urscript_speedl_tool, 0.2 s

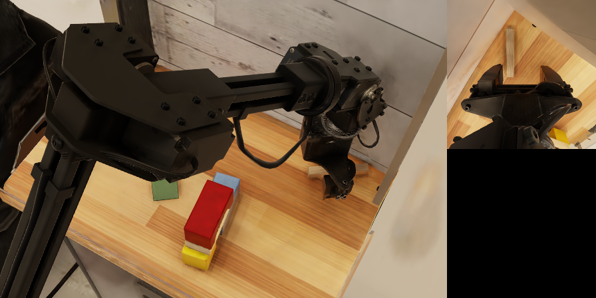R 116 604 327, 0 100 0, 10 0 -100, 48. Camera 645, 0 86 51, 100 0 0

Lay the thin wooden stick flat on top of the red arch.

speedl(in_tool([0.004, 0.000, 0.027, 0.00, 0.00, 0.00]), a=5)
rq_move(15)
